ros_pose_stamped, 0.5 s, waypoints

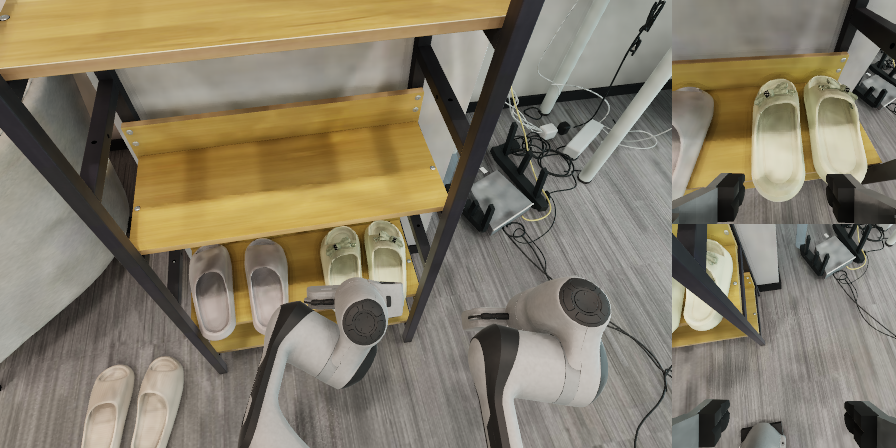R 248 -382 510, 25 -4 -97, -18 -98 -1, 77. L 398 -105 460, 58 -8 -81, -13 -99 1, 53. Camera -1 7 1328, 55 -10 -83, -17 -98 0
right_pose: {position: {x: 0.2476, y: -0.3823, z: 0.5104}, orientation: {x: 0.988, y: -0.088, z: 0.129, w: 0.009}}
right_gripper: {position: 0.0769}
left_pose: {position: {x: 0.3979, y: -0.1052, z: 0.4599}, orientation: {x: 0.949, y: -0.060, z: 0.307, w: 0.024}}
left_gripper: {position: 0.0532}

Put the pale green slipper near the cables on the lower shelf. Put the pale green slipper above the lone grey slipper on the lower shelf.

right_gripper: {position: 0.0778}
left_pose: {position: {x: 0.3671, y: -0.0865, z: 0.4724}, orientation: {x: 0.956, y: -0.071, z: 0.283, w: 0.025}}
left_gripper: {position: 0.0777}
